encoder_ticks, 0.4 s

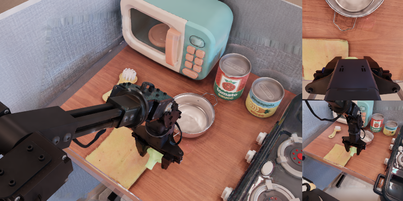R joints -2 6 34 0 49 -5, 261 -6 46, -1 0 -100, 4 -100 -1, 37. Camera 34 -159 596, 47 34 -81, 59 -81 0
2030,2114,2437,2050,2604,1992,37

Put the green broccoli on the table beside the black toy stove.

1877,2135,2480,2052,2537,1705,31
